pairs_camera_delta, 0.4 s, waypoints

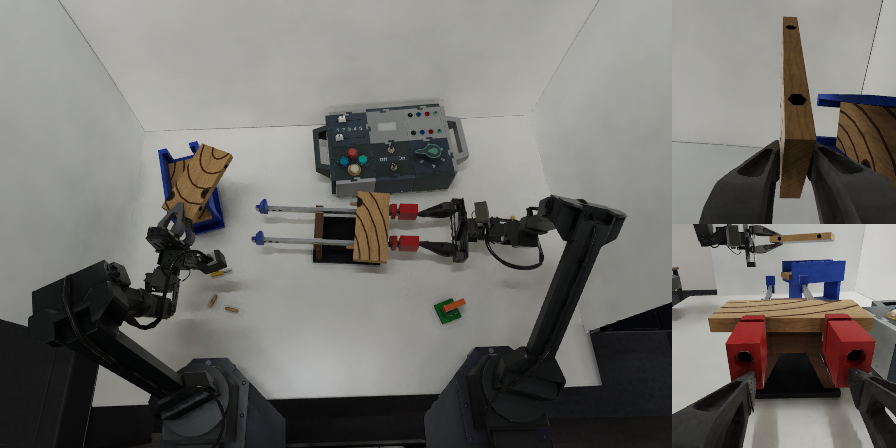R 203 11 997, -100 -4 2, 4 -92 39, 66. L -328 -30 899, 6 -92 39, 6 39 92, 16. Camera 1017, -1 -39 -92

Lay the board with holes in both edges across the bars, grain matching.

R: position x=+0 y=+0 z=+0 grip=+1 | L: position x=+0 y=+2 z=-1 rotation rx=+1.9 ry=-27.0 rz=+11.2 grip=-16
